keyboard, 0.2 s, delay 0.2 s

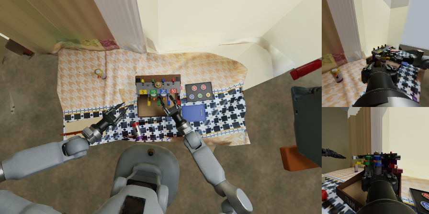R 15 978 169, -52 -4 85, 85 1 53, 46. L -182 912 105, 65 34 68, 72 0 -70, 31. Camera 1082, 0 99 11, 100 0 0

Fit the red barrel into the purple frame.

R> d13 s26 z2 L> x1
